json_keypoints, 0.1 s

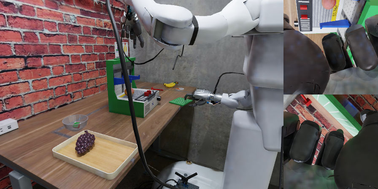R 285 -218 12, 73 -16 -67, -65 14 -74, 41, tips -22 -131 249, -20 -182 250, -3 -137 150, 18 -140 143, 34 -152 127. L 500 156 409, -12 -1 -99, 84 -53 -9, 72, tips -55 125 240, -55 209 239, -19 146 142, 0 150 131, 19 159 122. Camera 42 970 418, 45 -85 -28, -88 -47 0
{"right": {"points": [198.2, -198.8, 92.2, 305.1, -222.6, 34.6, 265.7, -213.8, -10.4], "thumb": [-21.7, -131.4, 248.6], "index": [-20.1, -182.5, 249.9], "middle": [-3.4, -137.3, 150.1], "ring": [18.3, -139.8, 142.8], "little": [34.0, -151.7, 126.8]}, "left": {"points": [514.7, 158.1, 527.7, 539.3, 131.9, 404.3, 461.5, 180.9, 412.9], "thumb": [-54.5, 125.0, 240.1], "index": [-55.4, 209.4, 239.2], "middle": [-19.1, 145.7, 141.9], "ring": [-0.2, 150.4, 131.5], "little": [18.9, 159.0, 122.3]}}

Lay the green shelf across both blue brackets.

{"right": {"points": [212.2, -203.7, 89.2, 318.8, -227.6, 31.3, 280.0, -219.1, -13.0], "ring": [18.3, -139.9, 142.7]}, "left": {"points": [514.4, 157.9, 527.8, 540.3, 131.1, 404.2, 460.3, 181.4, 413.0], "thumb": [-54.5, 125.3, 240.1], "index": [-55.1, 208.7, 239.2], "ring": [-0.1, 150.4, 131.5]}}
